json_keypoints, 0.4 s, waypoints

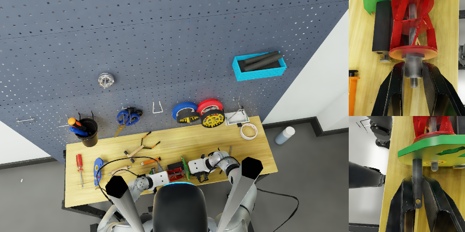R 244 -88 46, -15 58 -80, 97 23 -2, 10. L 234 40 32, 32 -62 -71, -95 -24 -22, 18. Camera 6 17 1128, 43 -3 -90, -4 -100 1
{"right": {"points": [261.8, -157.0, 142.4, 229.3, -91.0, 46.4, 258.3, -84.1, 45.9]}, "left": {"points": [195.4, 115.0, 117.3, 216.0, 35.6, 27.7, 251.9, 44.6, 35.9]}}

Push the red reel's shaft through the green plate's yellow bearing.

{"right": {"points": [261.8, -157.0, 142.4, 234.1, -89.9, 46.4, 253.5, -85.3, 46.0]}, "left": {"points": [199.1, 105.5, 119.4, 225.9, 28.6, 30.6, 248.0, 33.9, 35.8]}}
